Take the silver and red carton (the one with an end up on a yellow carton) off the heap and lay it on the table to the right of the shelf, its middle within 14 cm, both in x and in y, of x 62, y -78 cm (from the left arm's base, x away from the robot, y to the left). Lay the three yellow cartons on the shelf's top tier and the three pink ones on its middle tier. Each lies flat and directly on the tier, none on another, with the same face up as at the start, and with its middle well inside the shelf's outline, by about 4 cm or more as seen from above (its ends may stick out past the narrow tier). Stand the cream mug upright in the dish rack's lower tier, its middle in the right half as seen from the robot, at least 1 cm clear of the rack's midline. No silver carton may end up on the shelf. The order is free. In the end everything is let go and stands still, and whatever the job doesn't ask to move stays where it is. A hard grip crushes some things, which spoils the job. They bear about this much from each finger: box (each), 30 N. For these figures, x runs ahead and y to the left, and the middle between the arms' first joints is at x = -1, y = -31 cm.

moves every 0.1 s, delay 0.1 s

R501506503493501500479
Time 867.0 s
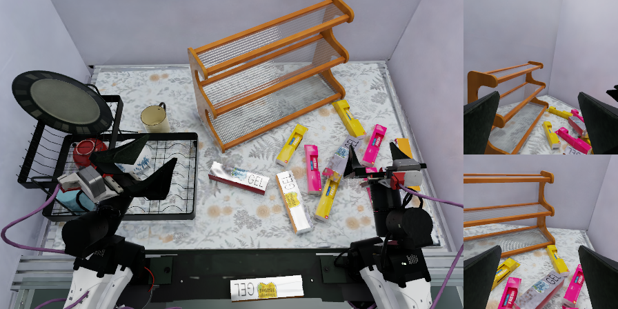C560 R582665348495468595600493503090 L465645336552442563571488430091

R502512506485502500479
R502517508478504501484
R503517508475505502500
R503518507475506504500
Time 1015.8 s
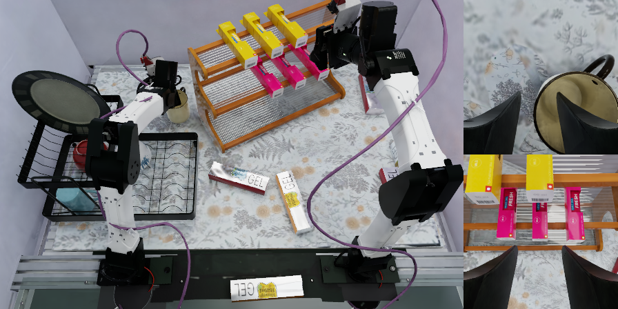C560 R558655412458543580589501546052 L443720426473566570593501536041

hold
L499498501500500500460
L499498501500500500460
L500498500500500500473
L499498500499500500491
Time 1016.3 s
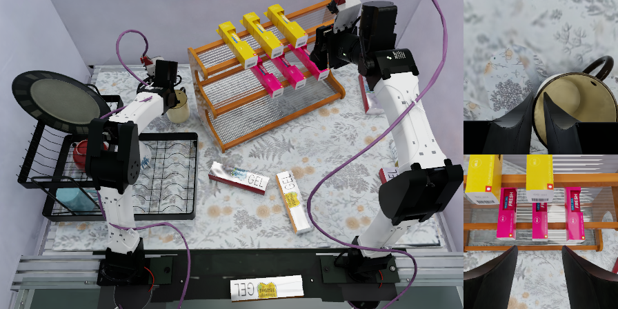C560 R558655412458543580589501546052 L443720427473565571593500536011

L499498500499501500491
L499498500499501500491
L500485504502500500491
L500471508504500499491
L496458501504500499491
L492444496506500499491
L493432483508499499490
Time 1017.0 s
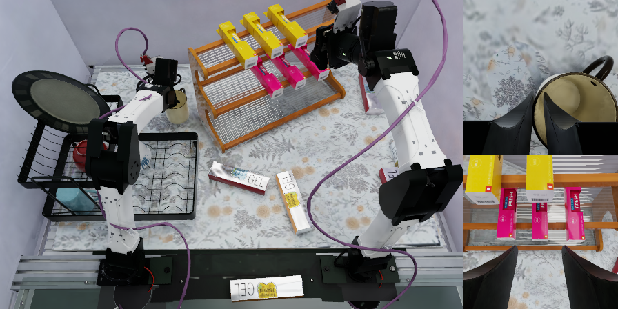C560 R558655412458543580589501546052 L443719425472568568593502536011

L495418471509500498491
L496423478511499498491
L499434473510499498491
L501454469507499499491
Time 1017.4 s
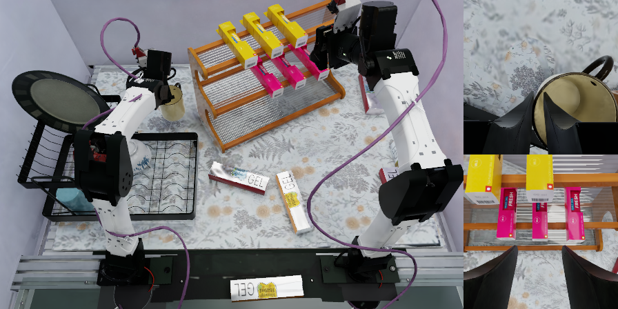C560 R558655412458543580589501546052 L442704418473566570593500536011

L502469462503499499491
L505474455
L507471455505499498491
L506470455507499498491
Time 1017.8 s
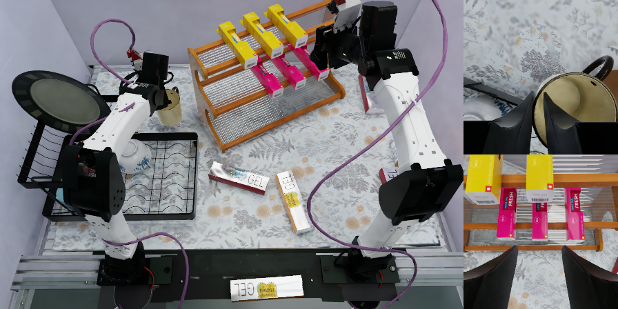C560 R558655412458543580589501546052 L442699407472567569593502536011

L505473456508498498491
L504478456507498498491
L503483456506498498491
L501487456505498498491
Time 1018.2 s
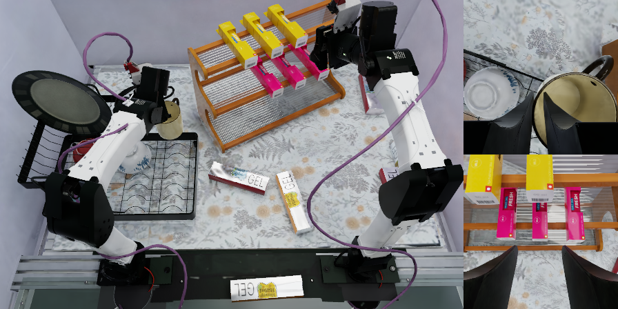C560 R558655412458543580589501546052 L444695390473566570594501534011

L499490455504498498491
L498491457504498498491
L498491467504497499491
L498492472504497499491
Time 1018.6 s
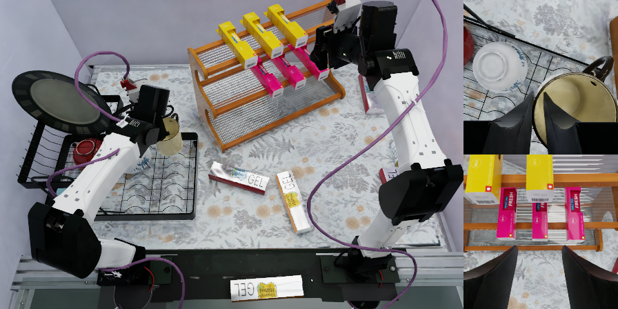C560 R558655412458543580589501546052 L444695376474567570594501534011

L498494477504497499491
L498496478503498499491
L497495480503498499491
L498493484504498499491
